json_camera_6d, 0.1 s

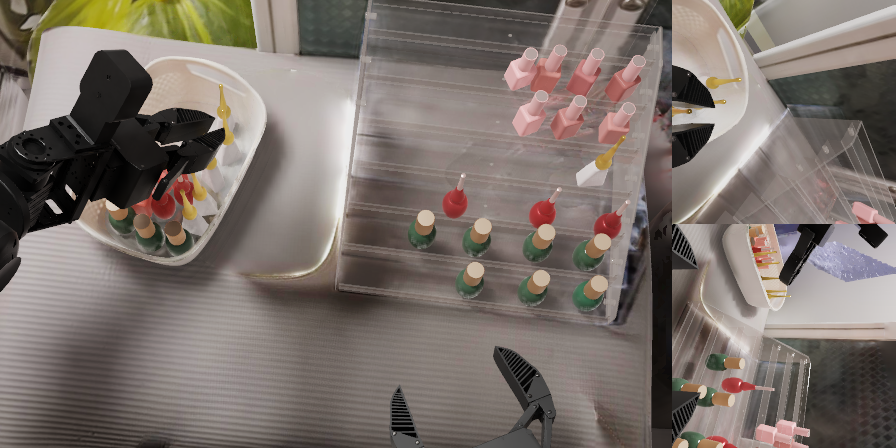R 98 126 888, -36 -78 52, 93 -35 13, 94. L -135 -93 990, 58 -25 77, 66 71 -26, 14. Camera 1026, 0 -33 -94
{"right": {"position": [0.098, 0.126, 0.888], "rotation": [-0.081, -0.526, -0.847, 0.930, -0.346, 0.126], "gripper": 0.094}, "left": {"position": [-0.135, -0.093, 0.990], "rotation": [0.481, -0.659, -0.578, 0.656, 0.708, -0.262], "gripper": 0.014}}

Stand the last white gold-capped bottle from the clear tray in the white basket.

{"right": {"position": [0.098, 0.126, 0.888], "rotation": [-0.081, -0.525, -0.847, 0.930, -0.346, 0.125], "gripper": 0.094}, "left": {"position": [-0.127, -0.110, 0.945], "rotation": [0.485, -0.651, -0.585, 0.647, 0.717, -0.261], "gripper": 0.014}}
